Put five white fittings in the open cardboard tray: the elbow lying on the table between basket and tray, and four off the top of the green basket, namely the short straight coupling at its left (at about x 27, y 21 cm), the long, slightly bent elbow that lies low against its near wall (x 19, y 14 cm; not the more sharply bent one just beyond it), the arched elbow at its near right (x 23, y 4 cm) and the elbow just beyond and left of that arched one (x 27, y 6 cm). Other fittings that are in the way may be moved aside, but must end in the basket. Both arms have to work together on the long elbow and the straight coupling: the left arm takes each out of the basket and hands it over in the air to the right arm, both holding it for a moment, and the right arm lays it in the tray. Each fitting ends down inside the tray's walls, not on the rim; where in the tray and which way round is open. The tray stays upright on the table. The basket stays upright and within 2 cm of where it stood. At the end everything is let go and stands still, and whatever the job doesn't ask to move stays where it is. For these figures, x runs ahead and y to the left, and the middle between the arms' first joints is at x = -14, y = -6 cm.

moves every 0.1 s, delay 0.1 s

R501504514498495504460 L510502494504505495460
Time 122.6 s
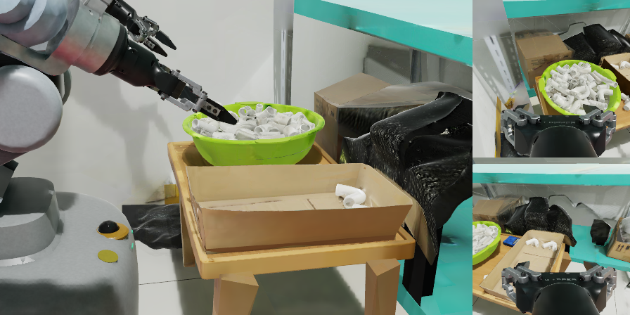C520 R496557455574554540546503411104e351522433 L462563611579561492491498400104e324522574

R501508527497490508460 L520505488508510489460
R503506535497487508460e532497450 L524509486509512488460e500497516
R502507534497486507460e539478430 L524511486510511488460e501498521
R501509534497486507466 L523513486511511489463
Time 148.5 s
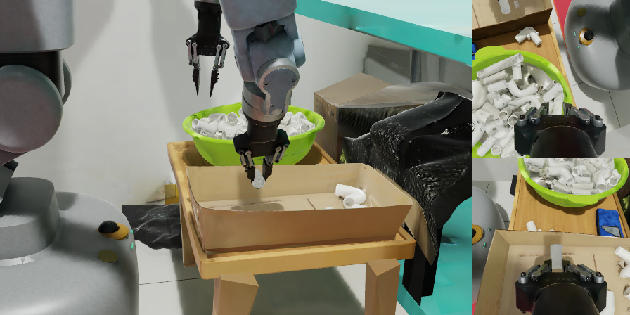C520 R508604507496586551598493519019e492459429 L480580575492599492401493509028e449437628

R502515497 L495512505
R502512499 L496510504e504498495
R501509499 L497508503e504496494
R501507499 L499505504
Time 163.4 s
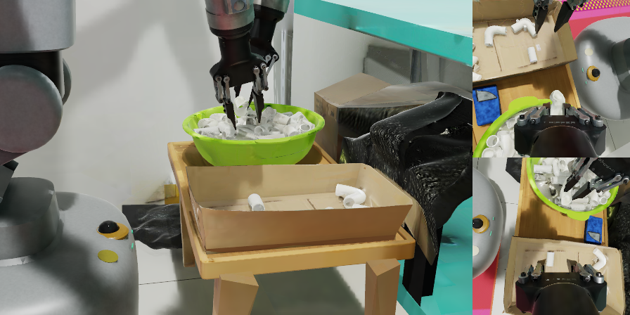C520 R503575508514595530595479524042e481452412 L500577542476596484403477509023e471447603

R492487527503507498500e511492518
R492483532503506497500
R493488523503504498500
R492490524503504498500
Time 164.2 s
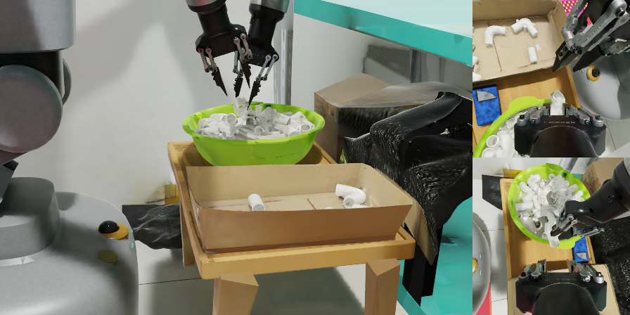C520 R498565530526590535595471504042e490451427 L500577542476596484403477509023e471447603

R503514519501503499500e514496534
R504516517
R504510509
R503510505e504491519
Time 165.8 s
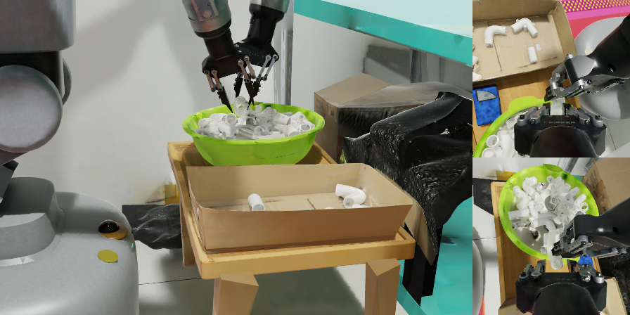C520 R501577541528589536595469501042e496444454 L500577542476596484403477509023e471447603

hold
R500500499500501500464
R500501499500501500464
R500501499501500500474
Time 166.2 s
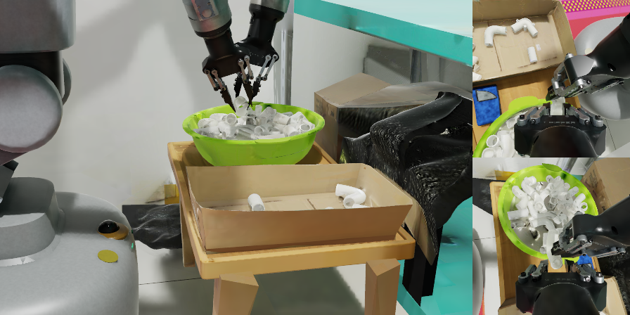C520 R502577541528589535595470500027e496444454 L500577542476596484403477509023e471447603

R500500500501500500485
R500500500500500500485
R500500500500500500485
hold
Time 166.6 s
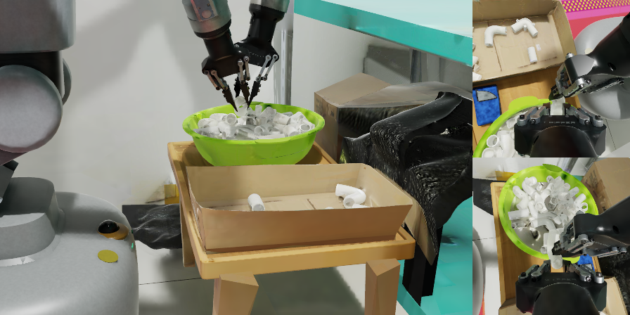C520 R501577541528589536595470501022e496444454 L500577542476596484403477509023e471447603

hold
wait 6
L500499500500500500514
L500499500500500500509
R499499485500499502490 L502494504500496498507
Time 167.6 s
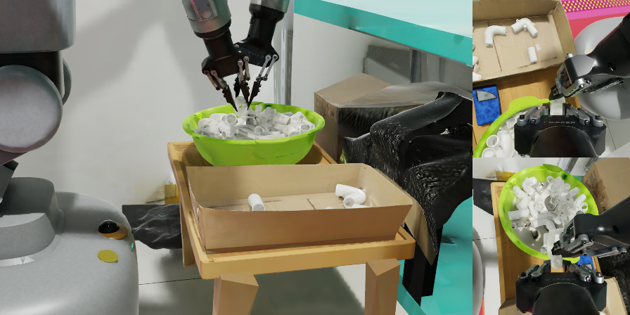C520 R501577541528589536595469501022e496443451 L500577542476596484403477509030e470446604

R498499470500498505490 L504489508501492495500
R498499460500498506490 L506486510501491494500
R498498473501498504490 L502490505500494496500
R497502473500498504490 L502494508500494496500
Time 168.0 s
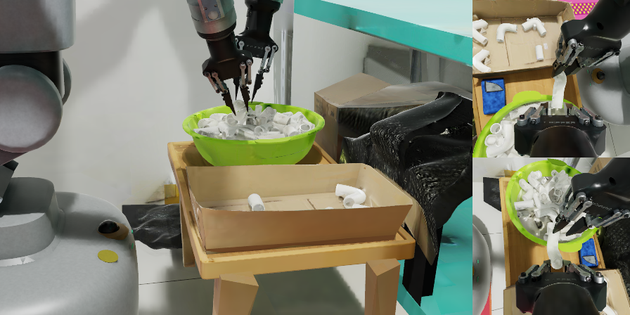C520 R501577531522590538597475503022e493440443 L502574544483597482402482499031e467443608

R494505469500497505490 L502495511501492495500e489486509
R496508462500498506490 L503494514501491494500e488482507
R497505473500499504490 L501496512501495496500
R499506473500499504490 L500501514501494496500
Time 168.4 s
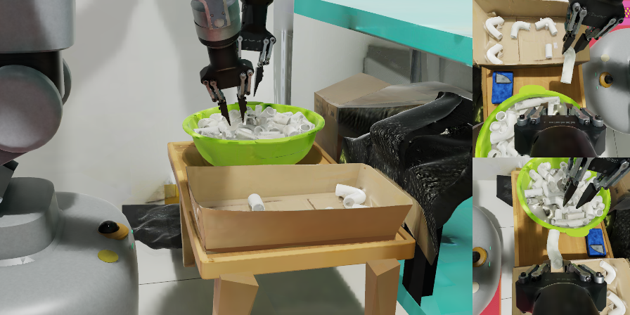C520 R498579519514591539598482507022e489439433 L503572548491598481401489489031e463439611

R496507470501497505490e487503472 L501503515501492495500e491490506
R498510462500498505490e485505468 L499504518501491495500e490487505
R499506474500499504490 L500502514501494496500
R499509476500499504490 L498504514501494496500
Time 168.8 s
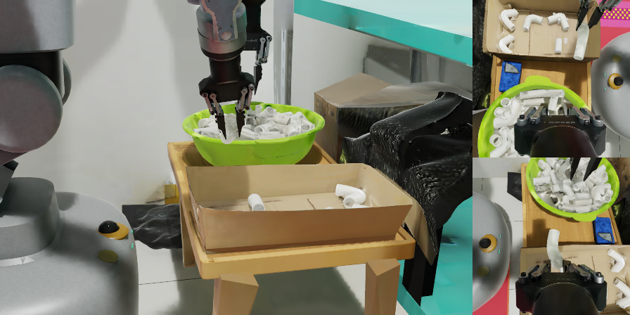C520 R496582507506591540599489511022e484440423 L503573553500598481403496478031e460436614

R498513472501497505490 L500506516501492495500e493492504
R497518464501497506490 L498508519501491495500e493491503
R499513475500499504490 L499505514501494496500
R501520484 L498506512500494496500
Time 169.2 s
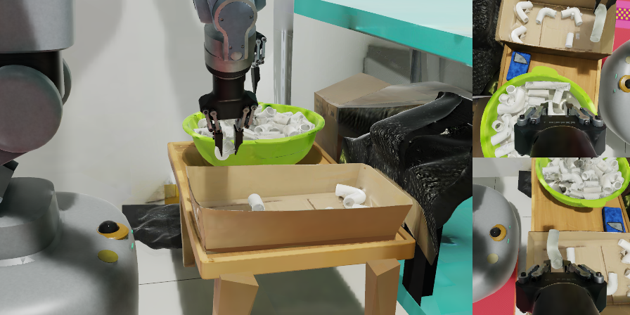C520 R495587496498591542599496515022e482442419 L503576559509598483405503468031e457434616

R499529490e506525496 L500508513500492495500e497497502
R498535488e507530495 L497511514500491495500e499497500
R499525492 L498508511502495496500
R501520496 L498511509
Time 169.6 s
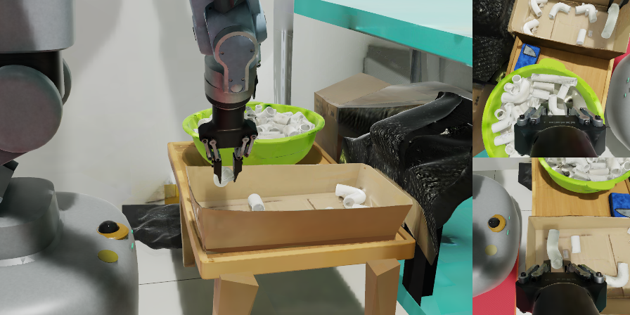C520 R494598492497591541599497515022e484450417 L504579563518597484410510458031e456434618

R501519498 L499514508
R500519498 L499515509
R500515499 L501512508500499500500
R501512499 L502509507e504502496
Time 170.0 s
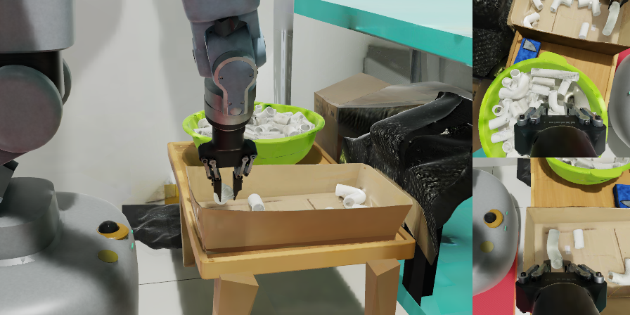C520 R494605491497591542599497514022e486455418 L503583566518597485410510457031e457436618

R501510500 L501508506e504501495
R501508500e501509499 L501506505
R500506500e500508498 L501505504
R500506499 L501505504
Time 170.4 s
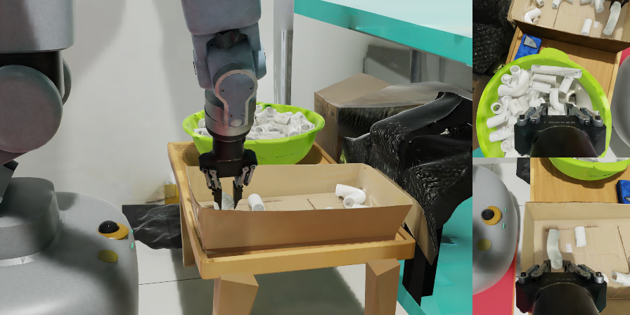C520 R494609490497591542599496515022e487459419 L503586567518597485411510456031e458437617

R501506500 L501505504
R501506500 L501505504
R501504501 L501504503
R500502501 L501503503
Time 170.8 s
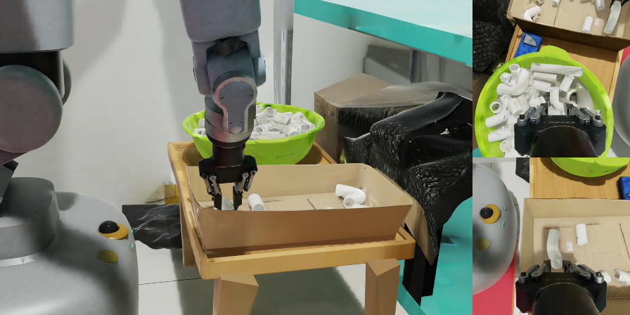C520 R494611490497591541599497514022e487461419 L503588568518597485411510456031e458438617

L501502502
L501501502
hold
hold
hold
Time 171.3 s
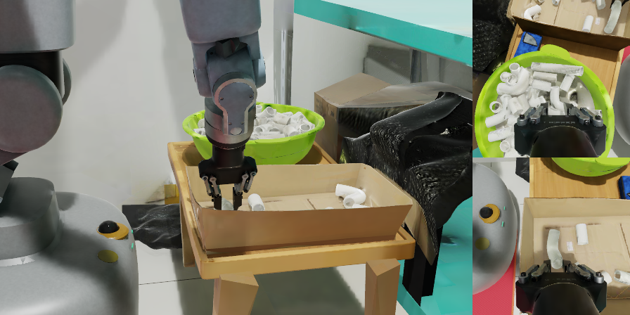C520 R494611490497591542599496515022e487461419 L503588568518597485411510456031e459438617

hold
hold
R500500500500500500514 L501504498
R500499499500500500514 L503508496500501499500
R500496499500500500512 L503509494
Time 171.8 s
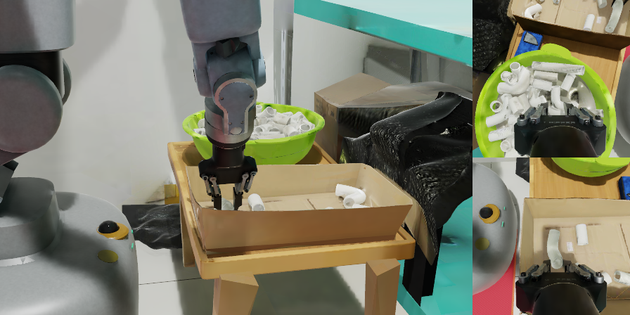C520 R494611490497591542599496515027e487460419 L504589569519597485411511457031e459439617

R500492500 L504509494500502500500
R500479499 L504508495
R500468499 L503507496
R500462500 L501506496
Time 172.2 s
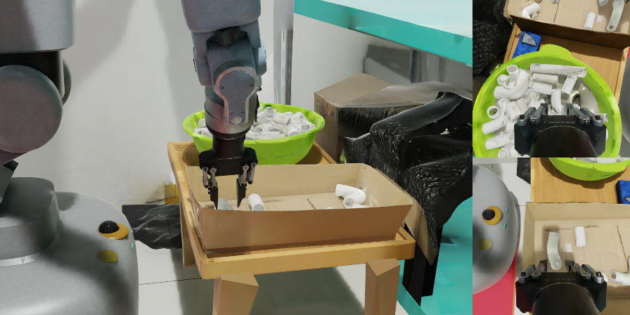C520 R495606490497591541599496515035e485457417 L505593567519597485410511458031e462442616

R499473501e484485484 L501504497
R499473498e481487481 L501504497
R499468495 L502505497
R502462495 L502507497
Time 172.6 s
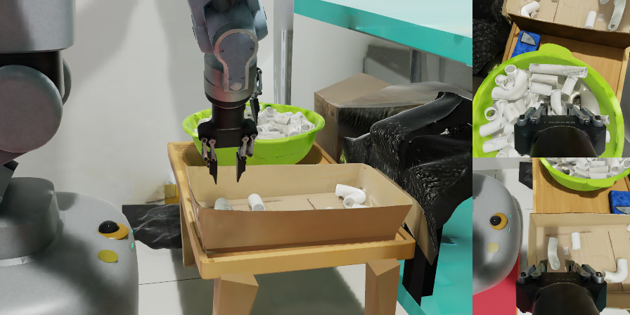C520 R494594489497591541599497515035e479449411 L505595567519597485410511458031e463444615

R500474496 L501504498
R501480487e477492480 L501504498
R500480476e469494474 L502505497
R503478472 L502507497
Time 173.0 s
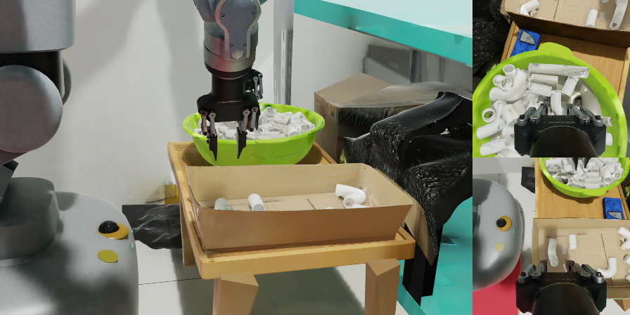C520 R495583485497591541599497515035e470443404 L506597566519597485410511458031e464446615

R502483482 L502504497e501507503
R502488484 L501503498e500506503
R501491483 L501503499
R502493483 L501503499
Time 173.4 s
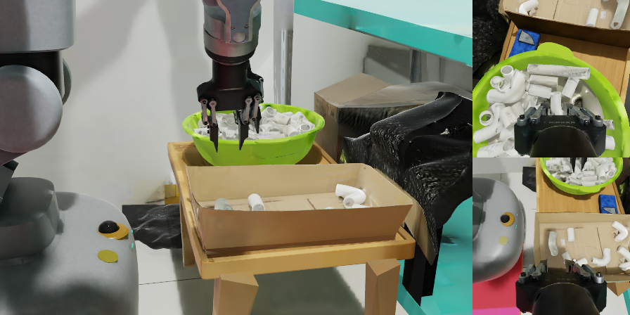C520 R495577477497591541599497515035e460441397 L506599566519597485410511458031e464448615

R502493486 L501503498
R501494489e485504489 L501502498
R501496491e487506490 L501501498
R501497493 L501501498
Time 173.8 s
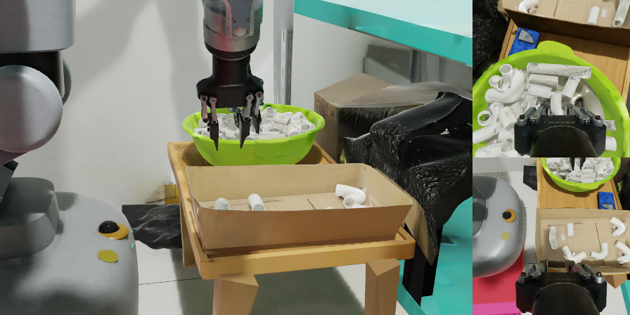C520 R496575471497591541599496515035e455441394 L506600566519597485410511458031e465449615

R501497494 L500501498
R501497494 L500501498
R500498494 L501500498
R500498494 L501500498
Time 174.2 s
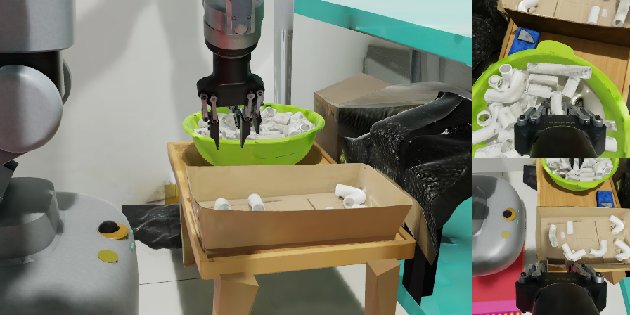C520 R496573469497591541599496515035e452441392 L506601566519597485410511458031e465450615

R500498496e491508493 L501500498
R501499498e493508494 L501500498
hold
hold
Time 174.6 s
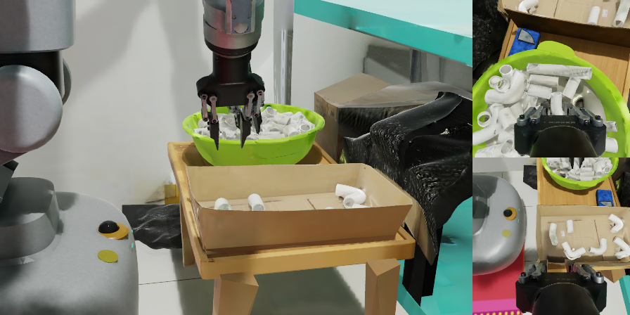C520 R496573468497591541599496515035e449443390 L507601565519597485410511458031e465450614

hold
hold
L500500499500501500476
L500500500500501500476
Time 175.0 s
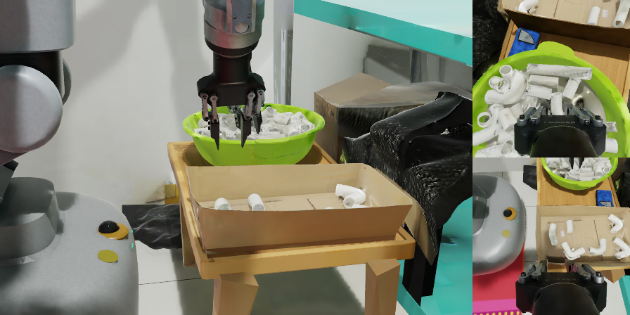C520 R496573468497591542599496515035e449443390 L507601565519597485410511459027e465450614

L500500500500500500484
L500500501500500500488
L499500501500500500488
L500500501500500500488
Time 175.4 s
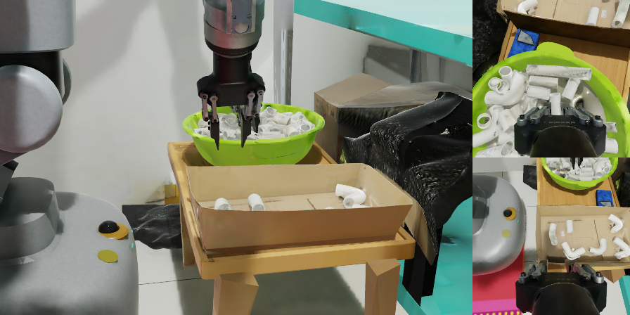C520 R496573468497591542599496515035e449443390 L507601565519597484409511459019e465449614

L500478500
L500455500
L508448487499501499490
L513455472498502499490e491475497
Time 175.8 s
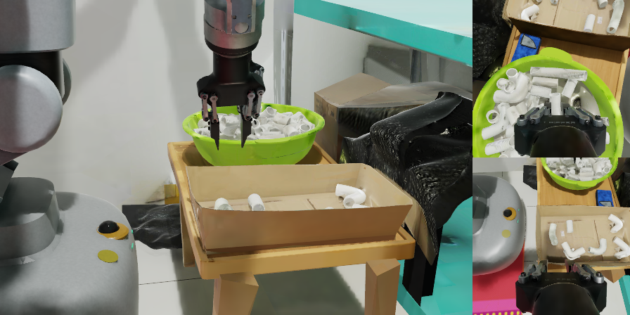C520 R496573468497591542599496515035e449443390 L507591565518597484409510459019e462443615

L514475464497503499490e503492490
L515491463496503499490
L514501465497503500490
L509501479
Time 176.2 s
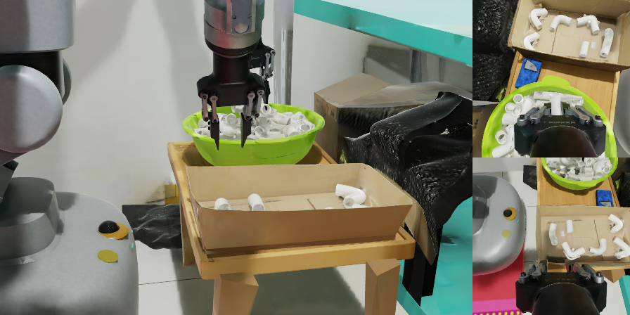C520 R496573468497591542599496515035e449443390 L512582552518596480408510462019e463439612

L509501478498502499490
L511502472497502499490
L513503463497503500490
L509501478
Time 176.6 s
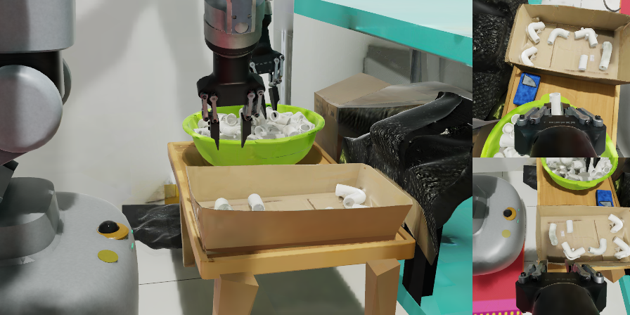C520 R496573468497591542599496515035e449443390 L516583541518595476407509464019e467442607

L510501478498501500490e507512495
L512502473497502500490e508517494
L514503464497503499490
L509502478
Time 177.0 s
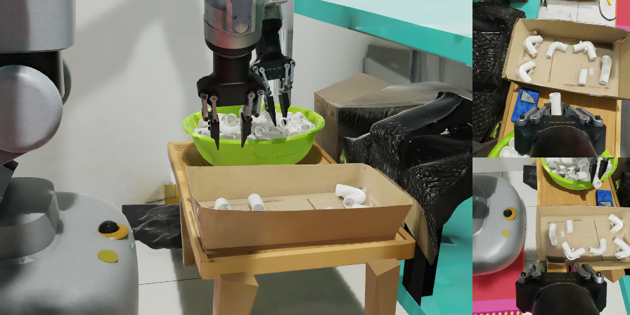C520 R496573468497591542599496515035e449443390 L521583531518594472406508467019e470447603

L509502478498501500490
L512502473497502500490
L514502464497503499490e509522488
L510501478e505518497
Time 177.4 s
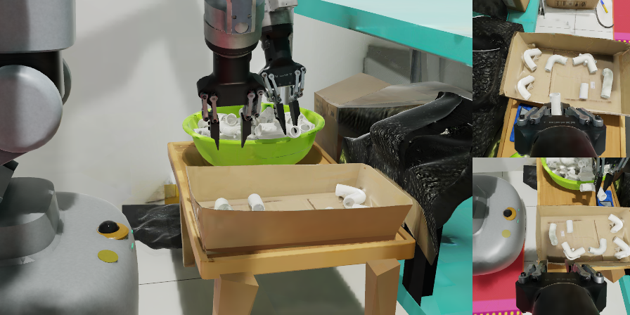C520 R496573468497591542599496515035e449443390 L526584518518593469405508470019e474452596

L508509479498501500490
L510516475498502500490
L510520470497503500490
L508526481e506536492
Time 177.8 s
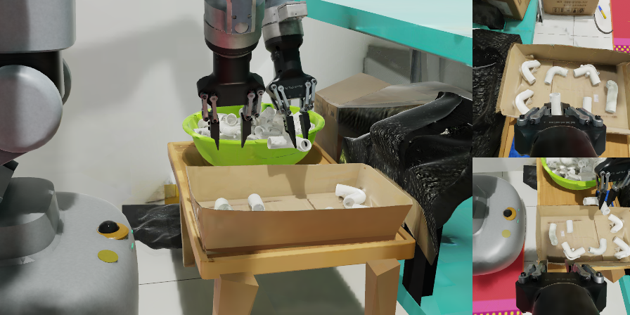C520 R496573468497591542599496515035e449443390 L529589509517592465404507473019e477461592

L506533490e503541498
L501535494
L501523496
L502517496
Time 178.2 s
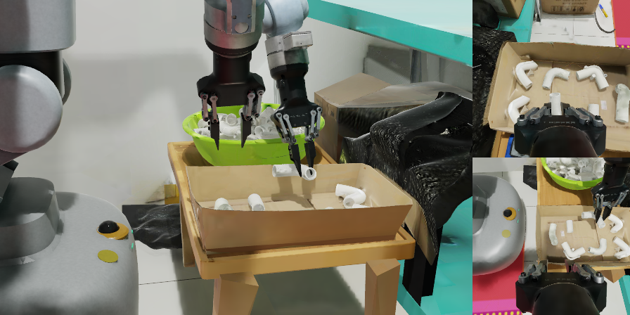C520 R496573468497591542599496515035e449443390 L530600506517592465404507473019e478472590

L502517498e499522500
L500519498e498524502
L499515498
L501511499
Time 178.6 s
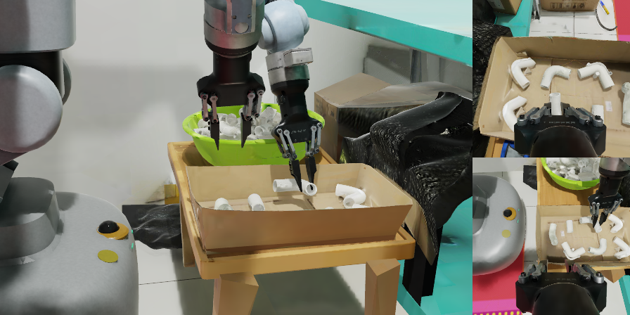C520 R496573468497591542599496515035e449443390 L531607505517592465404507473019e478479589

L501508498
L500508499
L500507499e497512503
L499507499e497513504
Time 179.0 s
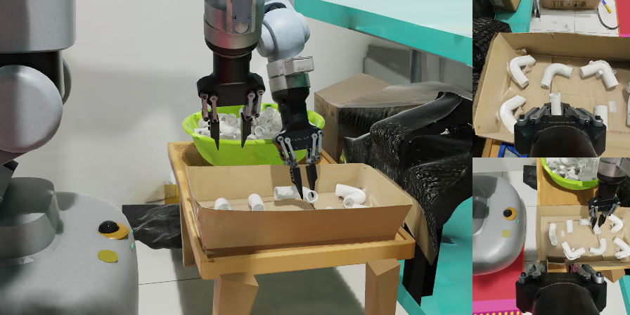C520 R496573468497591542599496515035e449443390 L531610505517592465404508473019e478483588

L499506499
L500505500
L501503500
hold
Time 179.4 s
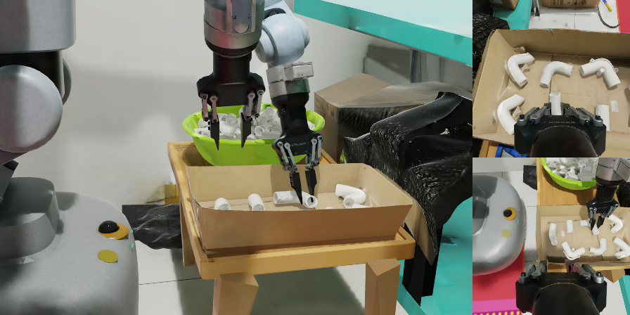C520 R496573468497591542599496515035e449443390 L531612505517592465404507472019e477486589

hold
hold
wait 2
L500500499500500500517
L500499500500500500517
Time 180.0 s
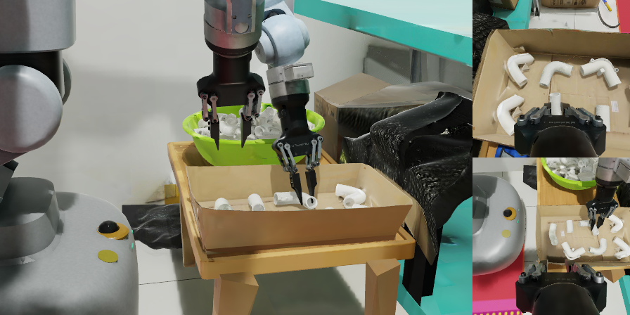C520 R496573468497591542599496515035e449443390 L531613505517592465404507473021e477486588

L500496500500500500514
L500492500
L500472503
L500454505e497476523
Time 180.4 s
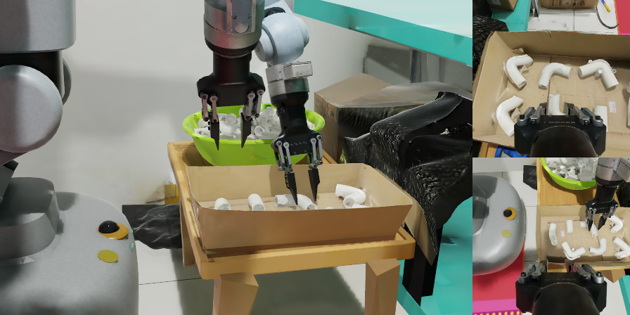C520 R496573468497591542599496515035e449443390 L530610504516592465404507473034e477484590

L501444504e496470525
L498445501
L496446502
L498445503
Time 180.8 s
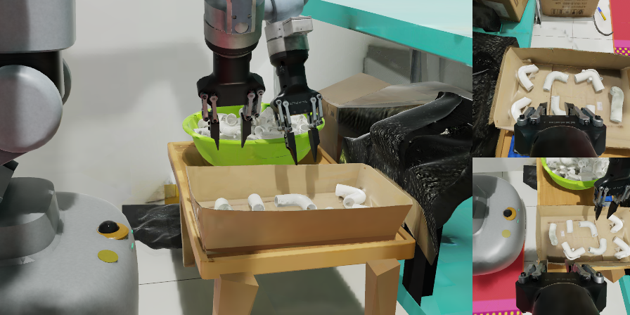C520 R496573468497591542599496515035e449443390 L530591506517592465404507473034e476474597

L499466502
L500487500
L497500501e500495499
L499500502e500495498
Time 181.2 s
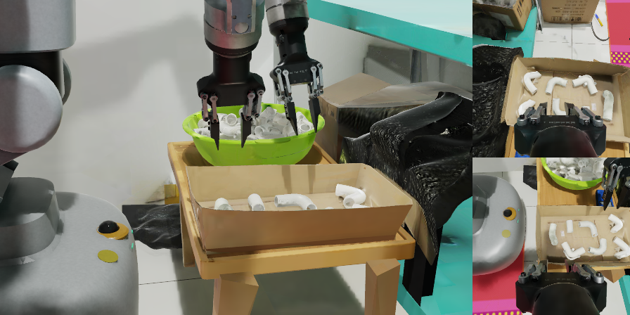C520 R496573468497591542599496515035e449443390 L529580507517592465404507473034e475466600

hold
hold
hold
hold
hold
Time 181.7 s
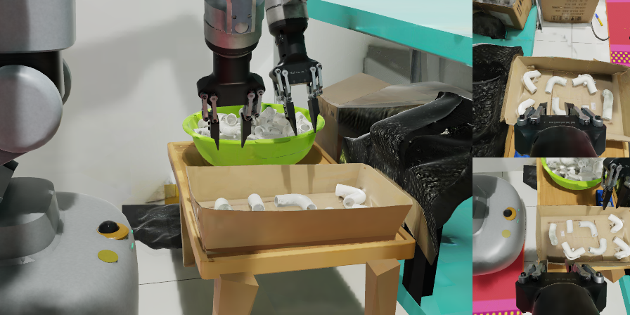C520 R496573468497591542599496515035e449443390 L529579507517592465404507473034e475465600

hold
hold
hold
hold
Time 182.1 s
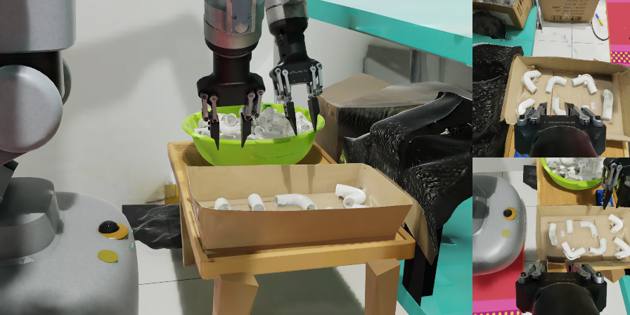C520 R496573468497591542599496515035e449443390 L529579507517592465404507473034e475465600

hold
hold
hold
hold
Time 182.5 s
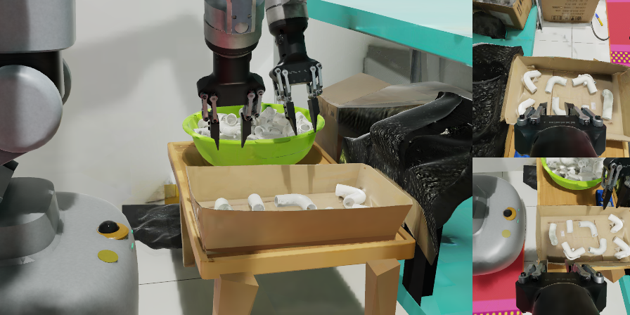C520 R496573468497591542599496515035e449443390 L529579507517592465404507473034e475465600

done
